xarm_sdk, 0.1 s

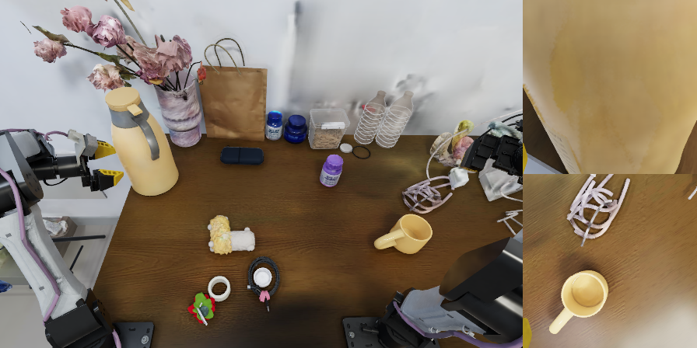R 213 -486 303, 40 -24 -88, -53 -85 0, 94. L 427 382 111, 44 -84 -31, -89 -45 -3, 94. Camera -120 -1 698, 65 -4 -76, -3 -100 3
right.set_servo_cartesian([213.2, -485.8, 303.3, -179.8, -27.9, -31.9])
right.set_gripper_position(850)
left.set_servo_cartesian([427.2, 381.6, 111.1, -173.7, -71.7, -69.2])
left.set_gripper_position(850)

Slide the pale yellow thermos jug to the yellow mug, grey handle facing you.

right.set_servo_cartesian([213.2, -485.8, 303.3, -179.8, -27.8, -31.9])
left.set_servo_cartesian([432.1, 357.8, 118.6, -181.2, -74.6, -63.5])
